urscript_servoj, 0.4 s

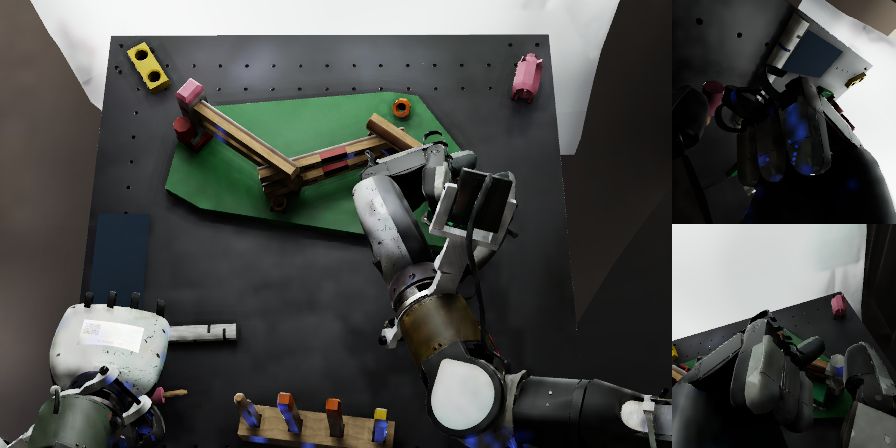R joints -31 -77 46 -104 -54 -48, 490 -148 128, 48 -60 -64, -69 -71 15, 20, tips 41 93 65, 42 48 70, 23 74 2, 36 73 -13, 47 71 -29. L joints 45 -51 28 96 59 -52, 321 172 28, -3 -35 -94, 99 14 -9, 12, tips 35 -90 74, 32 -50 76, 25 -73 17, 41 -70 5, 56 -67 -8. Camera 153 -24 854, 38 1 -93, -4 -100 -3
servoj([-0.5414, -1.3357, 0.8026, -1.8219, -0.9392, -0.8364]) # right
rq_move(203) # right
set_thumb([0.041, 0.093, 0.065]) # right
set_index([0.042, 0.048, 0.070]) # right
set_middle([0.023, 0.074, 0.002]) # right
set_ring([0.036, 0.073, -0.013]) # right
set_little([0.047, 0.071, -0.029]) # right
servoj([0.7877, -0.8885, 0.4955, 1.6698, 1.0225, -0.9035]) # left
rq_move(222) # left
set_thumb([0.035, -0.090, 0.074]) # left
set_index([0.032, -0.050, 0.076]) # left
set_middle([0.025, -0.073, 0.017]) # left
set_ring([0.041, -0.070, 0.005]) # left
set_little([0.056, -0.067, -0.008]) # left

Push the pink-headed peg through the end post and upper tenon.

servoj([-0.5388, -1.3363, 0.8025, -1.8121, -0.9442, -0.8510]) # right
rq_move(186) # right
set_index([0.042, 0.049, 0.070]) # right
servoj([0.7898, -0.8868, 0.4867, 1.6864, 1.0383, -0.9105]) # left
rq_move(244) # left
set_index([0.032, -0.049, 0.076]) # left
